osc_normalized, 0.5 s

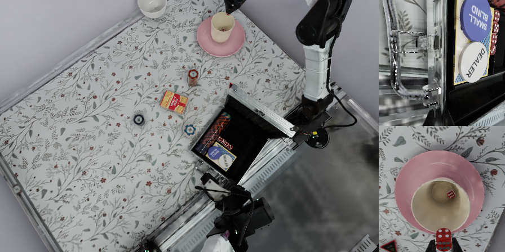R 453 -405 156, 12 10 -99, 24 -97 -6, 14. L 1 -18 35, 36 -46 -81, 17 -82 54, 11. Camera 115 71 759, 17 -15 -97, -64 -76 0

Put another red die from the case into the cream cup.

[0.020, 0.009, -0.164, 0.010, 0.017, -0.001, 0.83, 0.000, 0.000, 0.000, 0.000, 0.000, 0.000, 1.00]
